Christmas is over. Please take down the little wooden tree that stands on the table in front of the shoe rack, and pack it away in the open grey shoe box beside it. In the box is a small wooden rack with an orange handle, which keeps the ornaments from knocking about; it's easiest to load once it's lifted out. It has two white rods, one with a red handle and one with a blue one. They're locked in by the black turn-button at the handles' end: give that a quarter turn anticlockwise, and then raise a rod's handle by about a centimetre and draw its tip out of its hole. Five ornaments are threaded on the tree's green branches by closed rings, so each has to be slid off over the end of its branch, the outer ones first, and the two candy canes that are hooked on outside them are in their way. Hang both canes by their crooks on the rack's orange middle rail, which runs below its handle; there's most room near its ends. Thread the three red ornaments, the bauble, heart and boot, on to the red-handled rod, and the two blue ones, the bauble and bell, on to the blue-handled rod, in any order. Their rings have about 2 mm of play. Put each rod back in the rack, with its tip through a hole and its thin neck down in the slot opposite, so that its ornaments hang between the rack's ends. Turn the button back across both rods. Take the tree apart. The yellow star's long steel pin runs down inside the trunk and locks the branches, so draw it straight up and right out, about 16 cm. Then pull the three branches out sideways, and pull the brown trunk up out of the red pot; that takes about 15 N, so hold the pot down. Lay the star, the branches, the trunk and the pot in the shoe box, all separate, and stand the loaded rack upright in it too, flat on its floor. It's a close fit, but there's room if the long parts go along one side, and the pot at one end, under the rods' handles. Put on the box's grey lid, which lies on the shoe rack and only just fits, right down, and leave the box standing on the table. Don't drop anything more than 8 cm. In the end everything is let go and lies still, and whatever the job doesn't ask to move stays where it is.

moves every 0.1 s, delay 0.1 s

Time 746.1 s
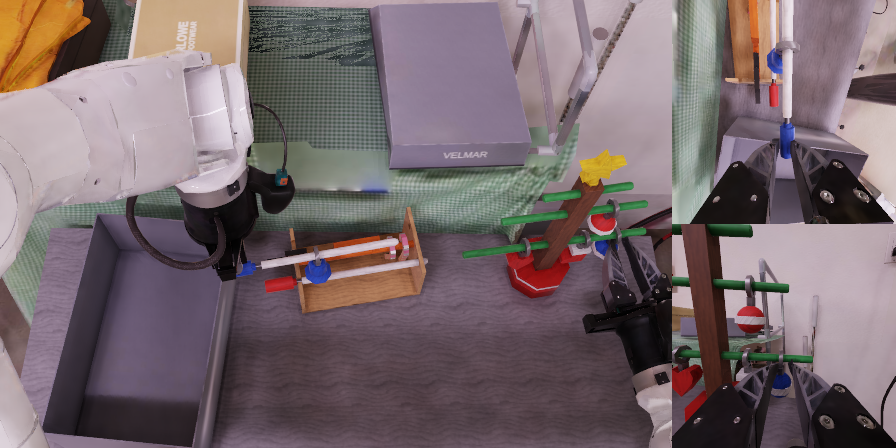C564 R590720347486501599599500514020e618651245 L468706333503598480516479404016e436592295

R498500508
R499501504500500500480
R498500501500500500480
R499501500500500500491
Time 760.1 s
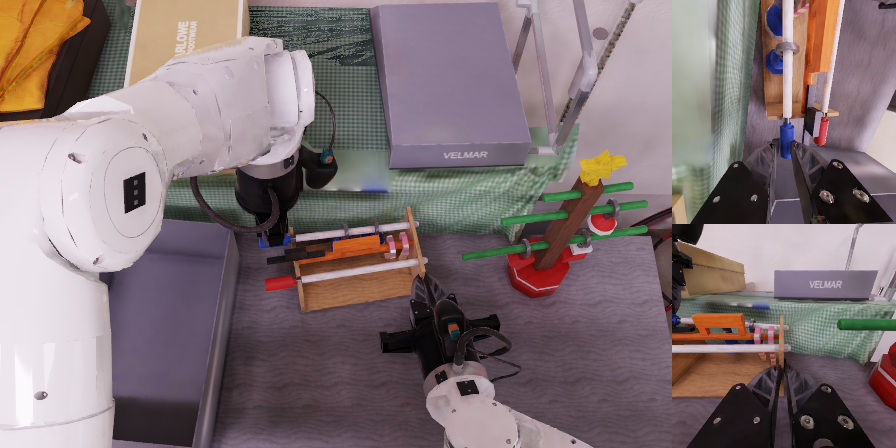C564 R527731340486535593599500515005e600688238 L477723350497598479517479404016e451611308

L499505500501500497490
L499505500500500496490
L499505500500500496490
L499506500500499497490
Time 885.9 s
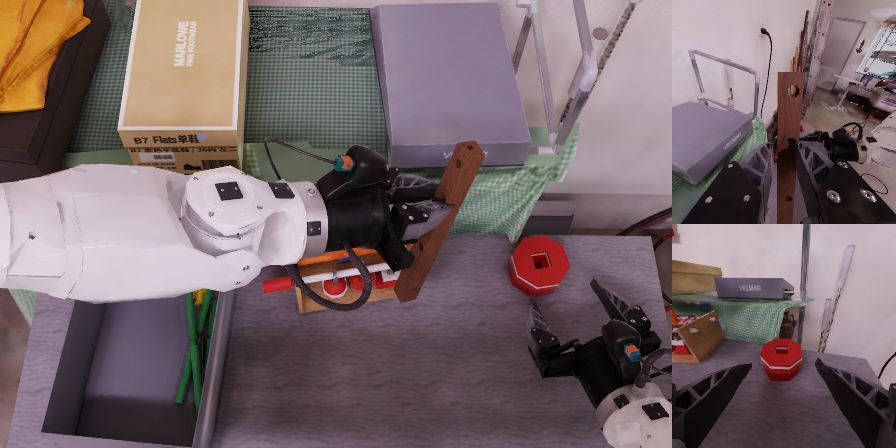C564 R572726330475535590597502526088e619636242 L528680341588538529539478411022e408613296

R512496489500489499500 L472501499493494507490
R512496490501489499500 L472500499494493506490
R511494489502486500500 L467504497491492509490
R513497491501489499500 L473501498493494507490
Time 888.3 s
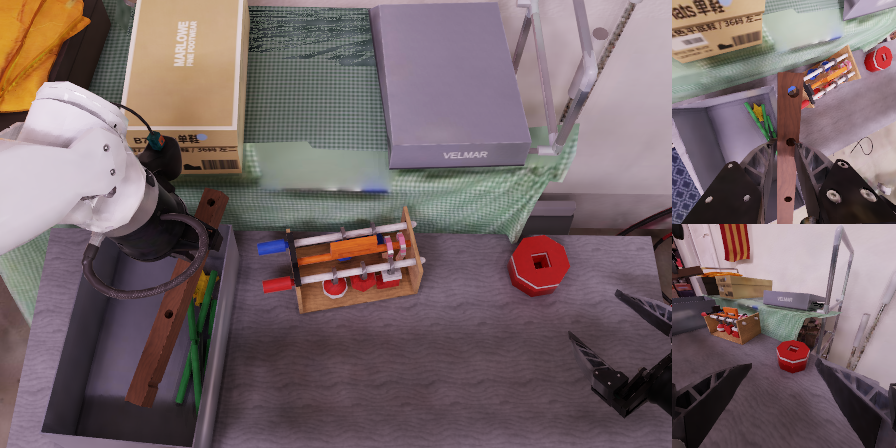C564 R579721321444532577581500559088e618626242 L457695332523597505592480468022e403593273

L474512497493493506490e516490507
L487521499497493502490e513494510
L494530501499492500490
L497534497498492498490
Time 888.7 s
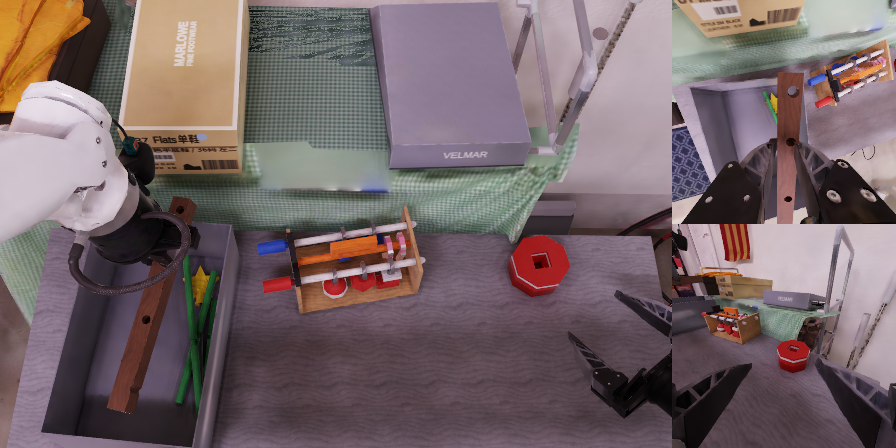C564 R579720321444531577581500559088e618626241 L450703332519598503596482480022e407592277

L501535497499493498490
L504537497499492498490
L505535495498493498490
L505531496498495498490
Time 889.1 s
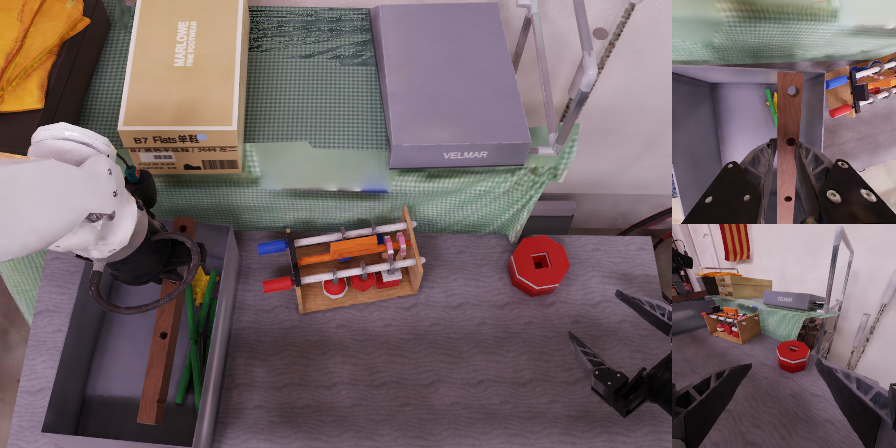C564 R580720321444531577581500559088e618627240 L451717332521598504597479490022e407597283

L505527498499496498490
Re501503494 L504523498499496499490
Re501503494 L503519498499496499490
L502515499
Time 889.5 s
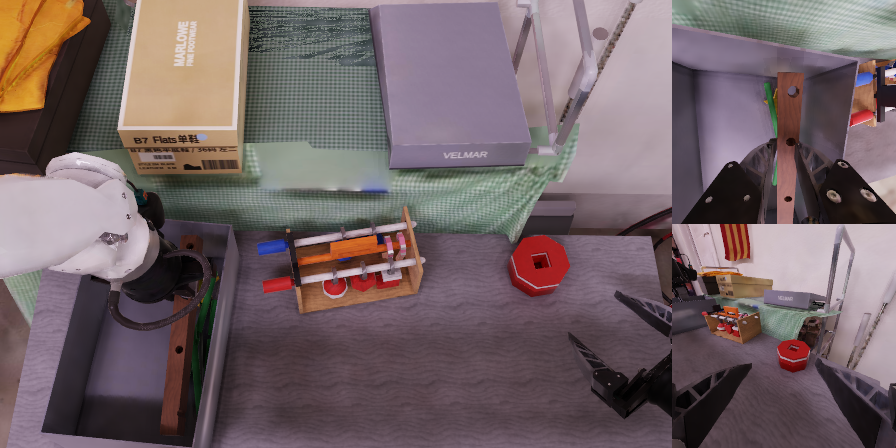C564 R580721321444531577581500559088e618627239 L452726331522597504597478496022e407602288

L502512499
L502509500
L502508501
L502508501501499500490
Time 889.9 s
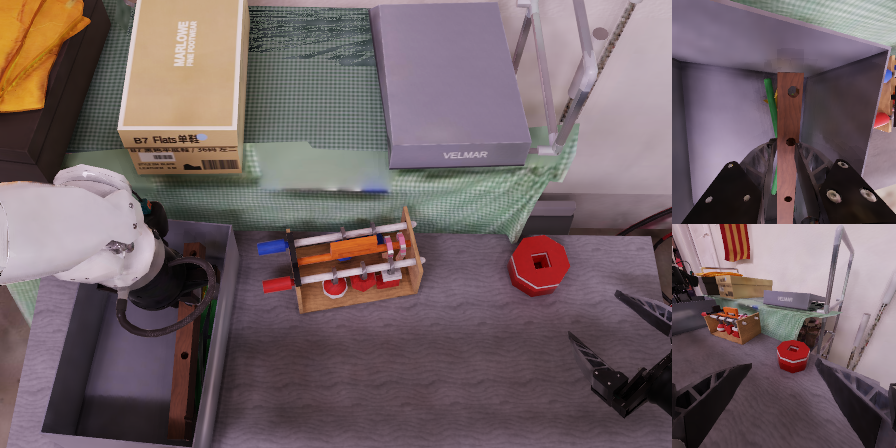C564 R580720321444531577581500559088e618627239 L453730331523597504597478497022e407605290

L502508500e495509502
L502508499e495509502
L502505499
L500502500
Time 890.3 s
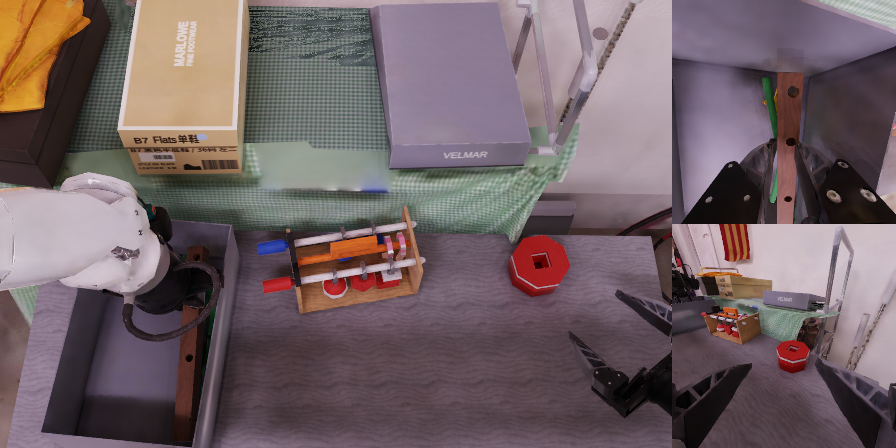C564 R580720321444531577581500559088e618627239 L453732331522597505597478497022e407607291

hold
hold
hold
L500501500500500499514
L500501500500500499513
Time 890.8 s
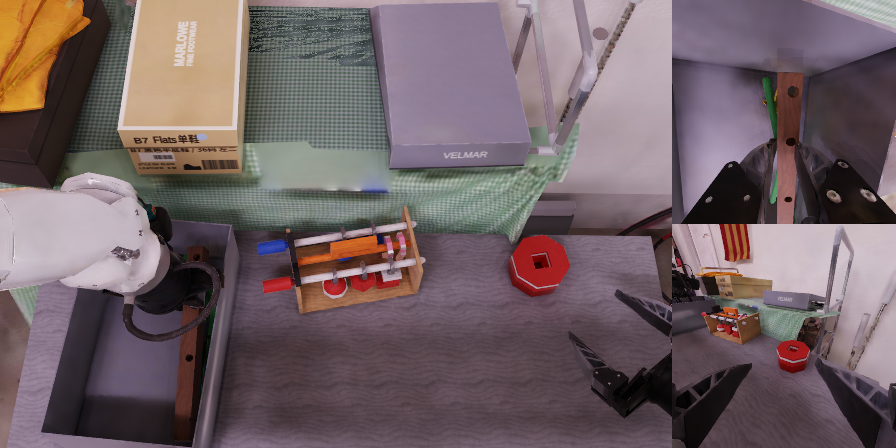C564 R580720321444531577581500559088e618627239 L453732331523597505597477497022e407607291

L500501500500500500510
hold
hold
hold
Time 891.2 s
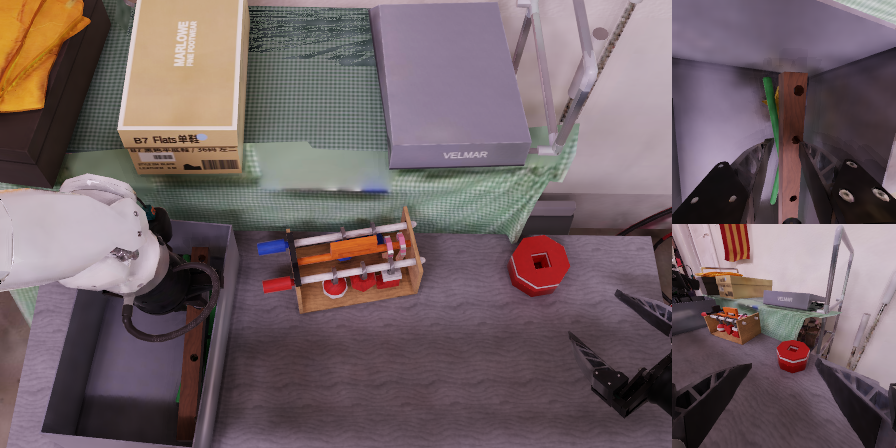C564 R580720321444531577581500559088e618627239 L453733331523597505597477497033e406607291

hold
hold
L499478500500508500500
L499455500499516500500
L499442505501518499500
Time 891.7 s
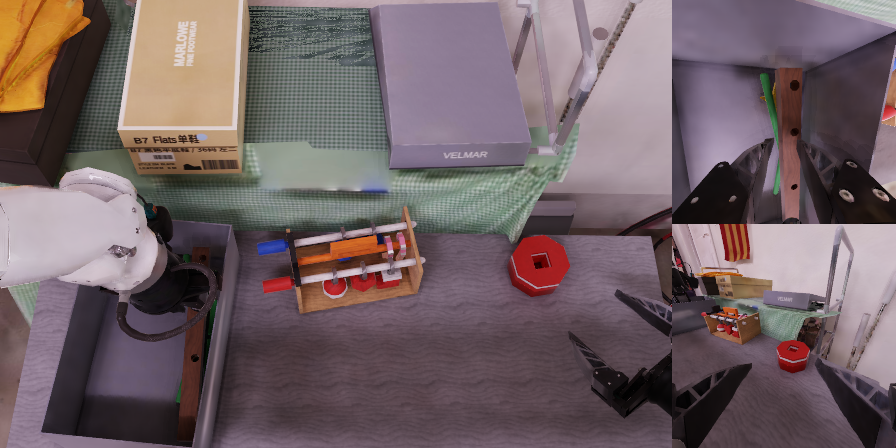C564 R580720321444531577581500559088e618627239 L453725329523597500596477486033e406604288

L498441507502518499500
L513459508504515499500
L529477510505512499500e519484503
L526491503503509500500e521487508
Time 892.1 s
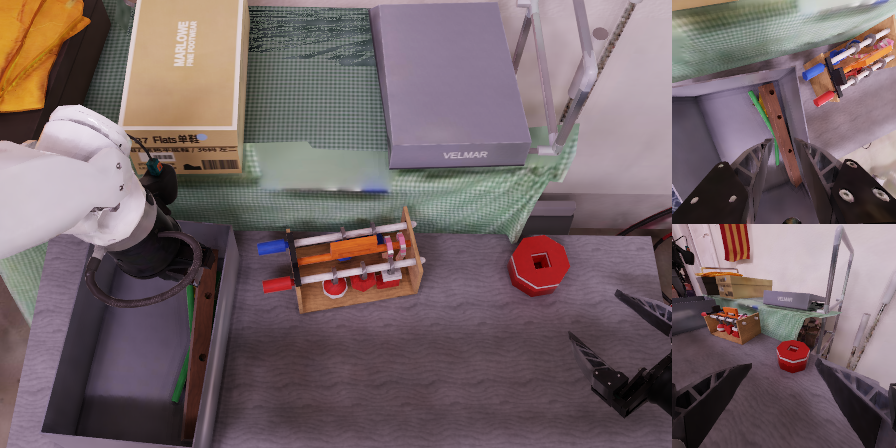C564 R580720321444531577581500559088e618627239 L458709331525597498591476465033e407597283

L525498503503508501500
L531501503504508500500
L537503502503508500500
L523503499501505501500e519496511
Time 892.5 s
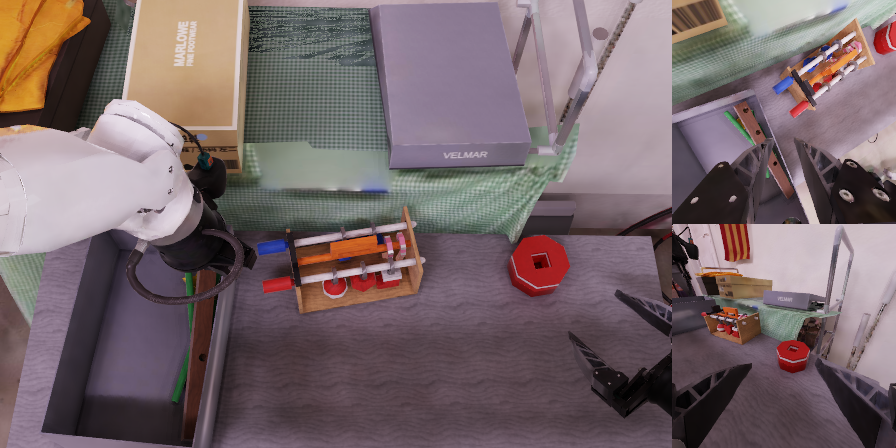C564 R580720321444531577581500559088e618627239 L470708333524597501586479454033e415595287

L523503501502506501500e520496510
L530503503503507500500
L537504503504508500500
L523503501502505500500
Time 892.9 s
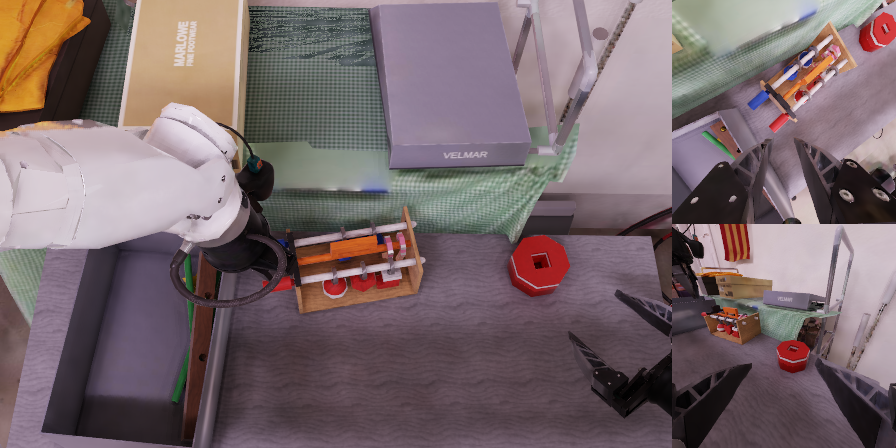C564 R580720321444531577581500559088e618627239 L482709334524597503582481446033e423594292

L523503501502506500500
L530503503503507500500
L537503503504508500500
L523503501502505500500
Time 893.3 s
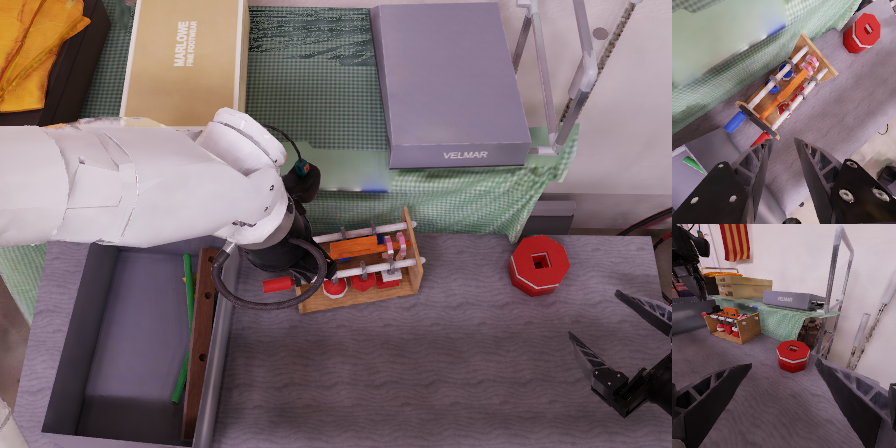C564 R580720321444531577581500559088e618627239 L493710334525597505577483438033e430595295

L523503501502506500500
L530503503503507500500
L538503503504508500500
L523503501502505501500
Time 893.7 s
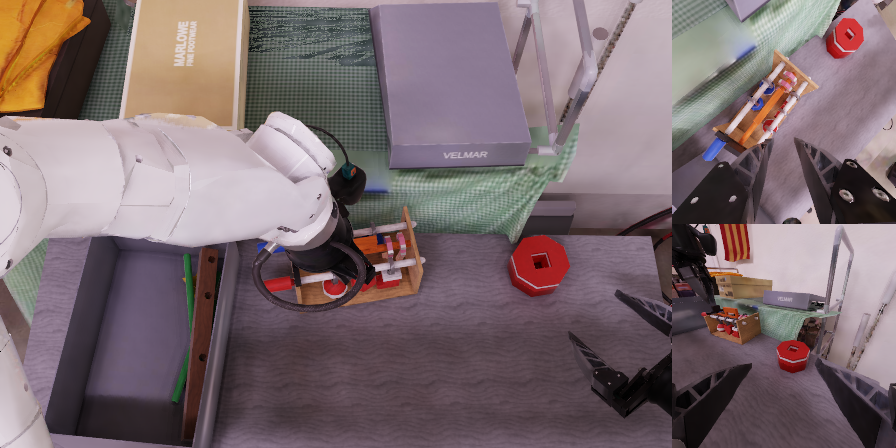C564 R580720321444531577581500559088e618627239 L504711335526596507571486431033e438596298

L523503501502505500500
L530503503503507500500
L538504503504509500500e532505506
L524503501502506500500e522502503
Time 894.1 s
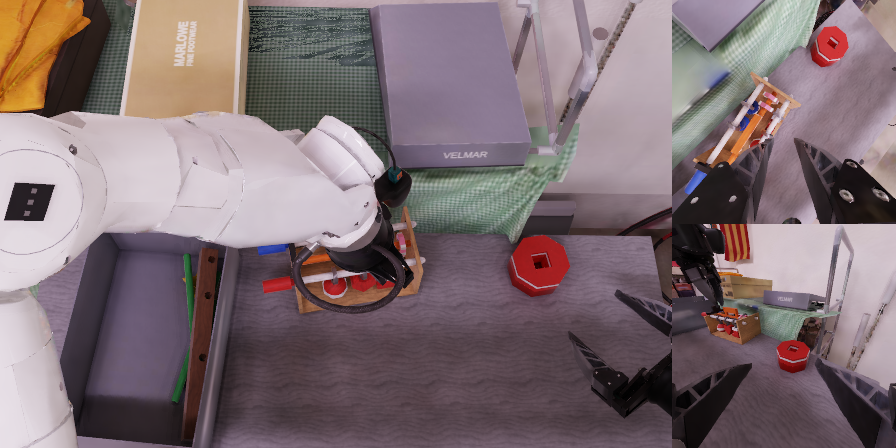C564 R580720321444531577581500559088e618627239 L516712336527596508564488424033e447598301

L523503501502506501500
L530503504503507500500
L538504502504508500500
L523503501502505500500
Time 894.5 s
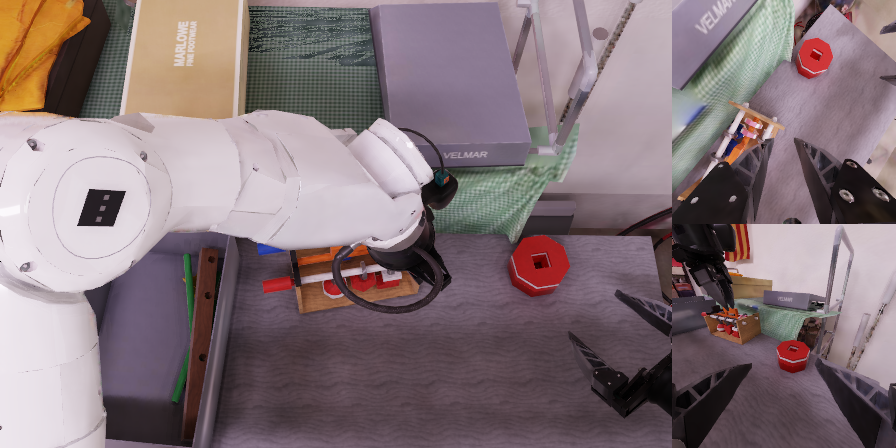C564 R580720321444531577581500559088e618627239 L527713337528596510557492419033e456600302

L523503501502505500500
L530503503503507500500
L538504501504509500500
L524503500502505500500
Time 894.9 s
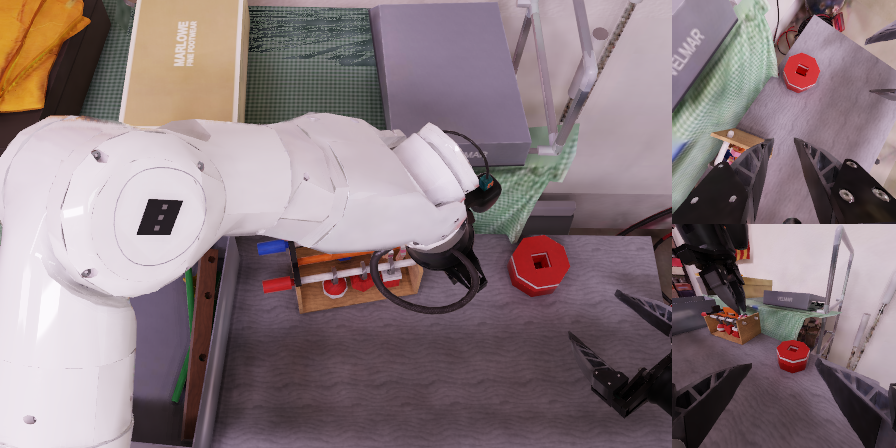C564 R580720321444531577581500559088e618627239 L539714338529595512550495413033e464604303

L523504500502505501500
L530504503503507501500
L538505502503509500500
L535511502502511500500e518528507
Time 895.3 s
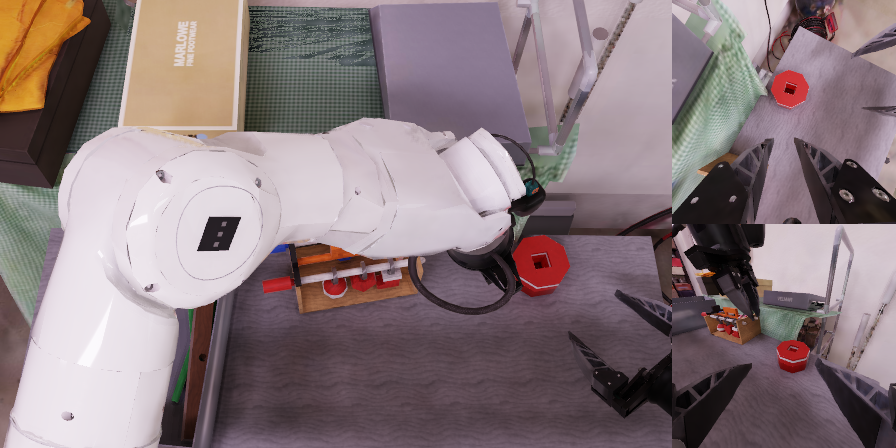C564 R580720321444531577581500559088e618627239 L550715339530595513542499409033e472610303

L530515502501512500500e514532508
L526516500499510499500
L515510500500505499500
L510510500500505500500
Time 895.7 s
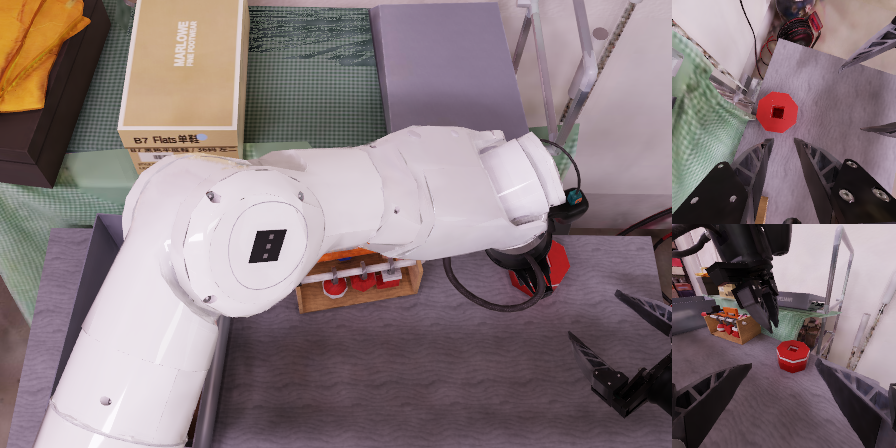C564 R580720321444531577581500559088e618627239 L560720339532594510529500404033e478619304

L509510502500506500500e504519504
L510510501500505500500e504521504
L509509499499504500500
L506507501499504500500
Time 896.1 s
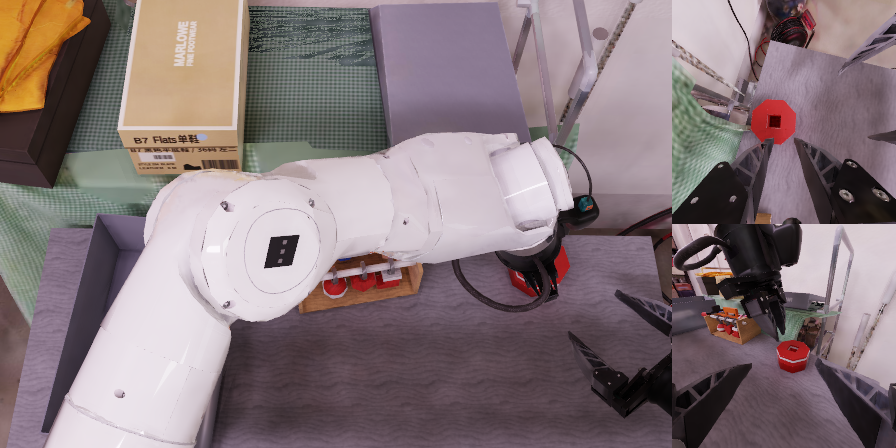C564 R580720321444531577581500559088e618627239 L564723340533594508521501402033e480625305

L505506500500503500500
L505506501500503500500
L505506500500503500500e502514502
L505506501500503500500e501515502
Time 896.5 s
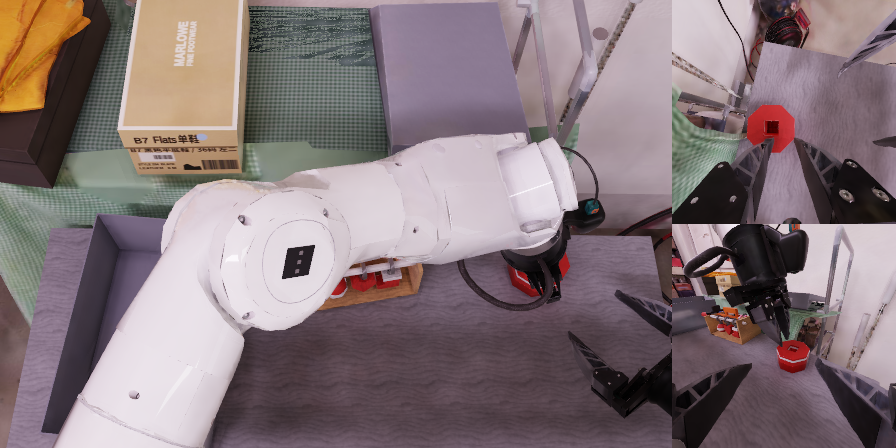C564 R580720321444531577581500559088e618627239 L566725340533594506516501401033e482628305

L503504500
hold
hold
hold
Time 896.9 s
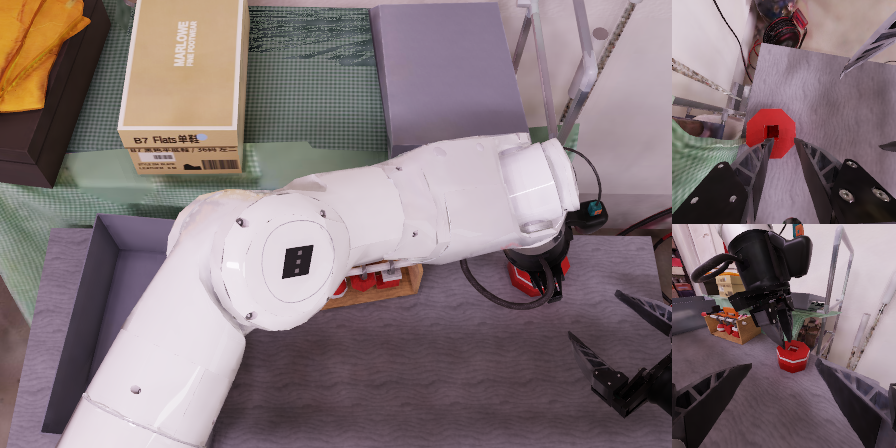C564 R580720321444531577581500559088e618627239 L566726340533594505515500401033e483632305

hold
L505508500
L510516500501500501500
L509518498
L506516497
L503515500
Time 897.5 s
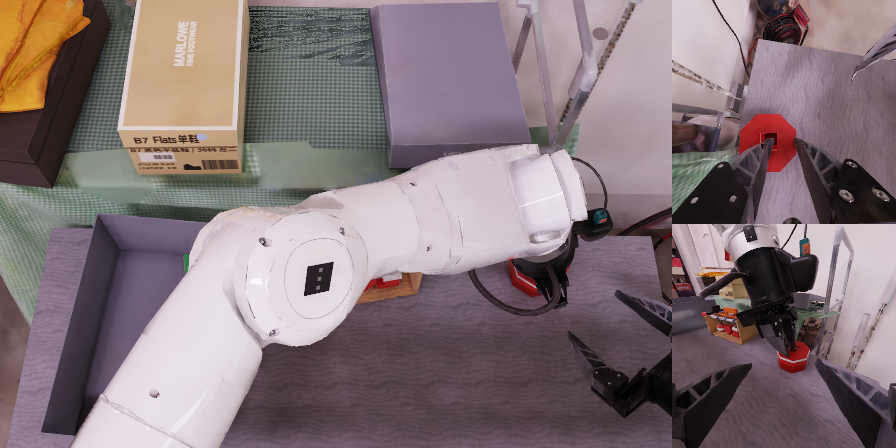C564 R580720321444531577581500559088e618627239 L569732341532594506515501401033e486637303

L502515500e500518500
L501509499500501500467e498513501
L501503498498500499467
L500500499499499500477
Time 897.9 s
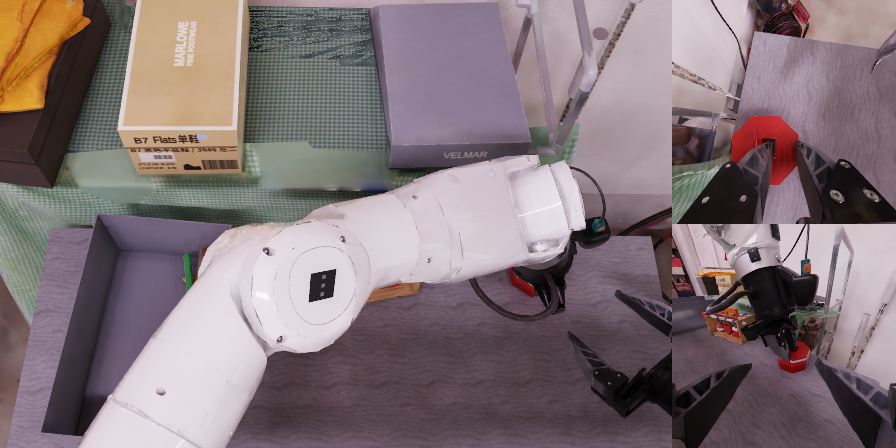C564 R580720321444531577581500559088e618627239 L570735341532594506514501401025e486641303

L500500499499499500477
L500500500500500500477
hold
hold
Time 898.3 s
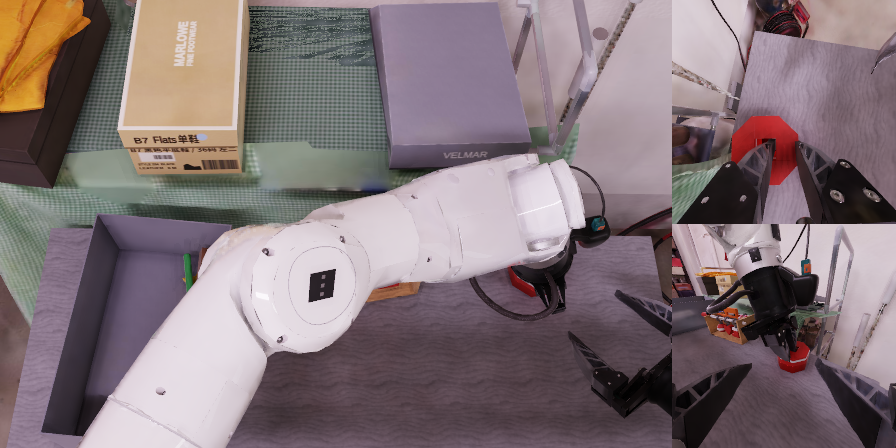C564 R580720321444531577581500559088e618627239 L570735341532594506514501401025e486640303

L500486500
L500472500
L498460503
L493457508
L479453504
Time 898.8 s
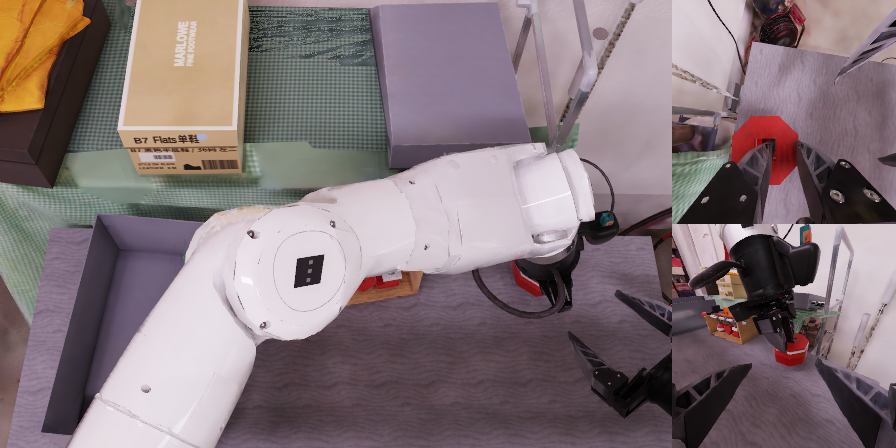C564 R580720321444531577581500559088e618627239 L568725338532595504513500401025e481631305

L468450502
L459449502501498499490
L458451503502497499490
L460467504502492499490
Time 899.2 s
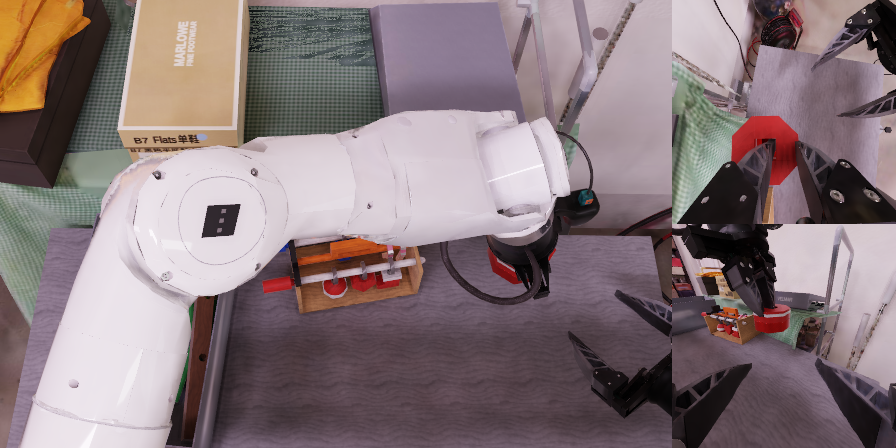C564 R580720321444531577581500559088e618627239 L554708336531595504515499401025e468617307

L462481504502489499490e470466491
L462490502501488499490e475468489
L475491506503493500490
L475492507503492500490
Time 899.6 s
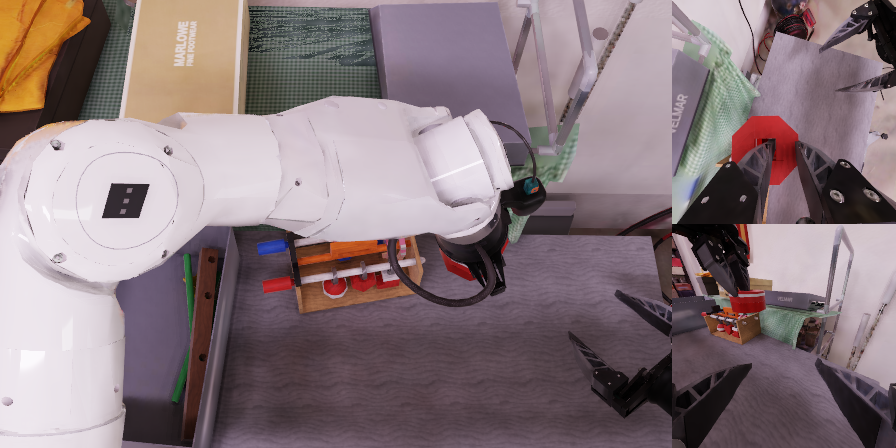C564 R580720321444531577581500559088e618627239 L540705336530595509528500404025e456606305

L470493503502489499490
L462493503501487499490
L475493505501491499490e484484490
L475493504502491499490e486484489
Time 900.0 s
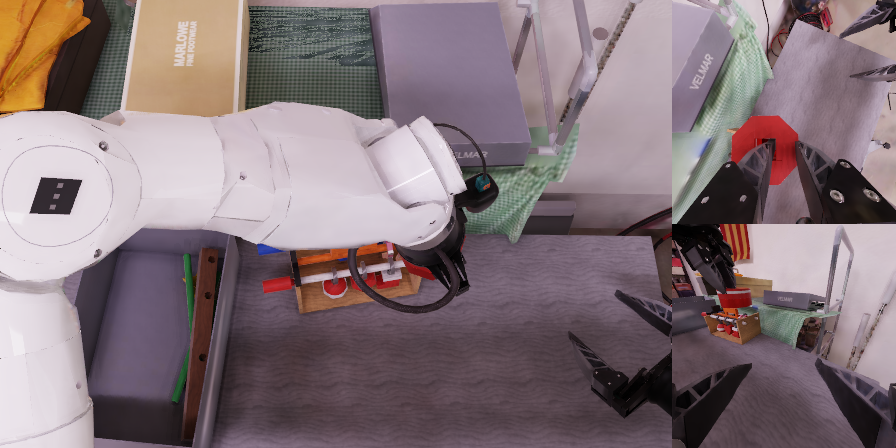C564 R580720321444531577581500559088e618627239 L528705336529595513542500409025e447602303

L470493503502489500490
L462493502502487500490
L475493505502491499490
L475493504502491499490
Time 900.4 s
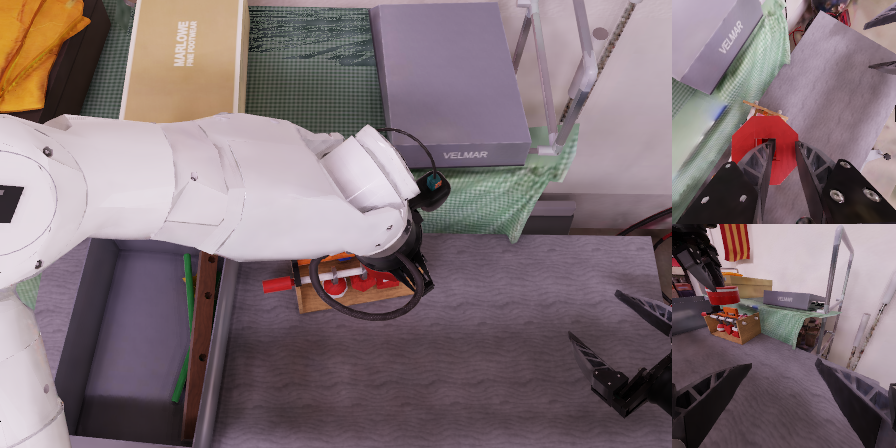C564 R580720321444531577581500559088e618627239 L516704336526595518554501416025e440597300

L470494503502488499490
L463494502502487500490
L476493503502491499490
L476493504502491499490
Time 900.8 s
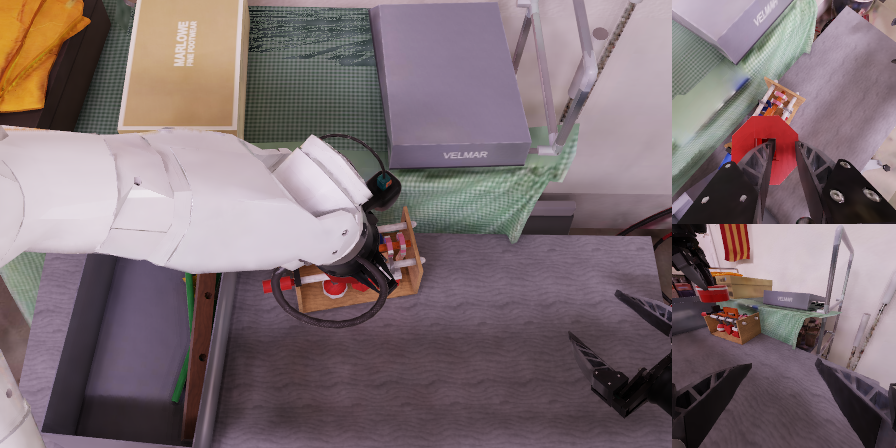C564 R580720321444531577581500559088e618627239 L504704335523595522566501425025e432595296

L469494503502489499490
L462494503501487500490
L476494503501491499490
L476493504502491499490
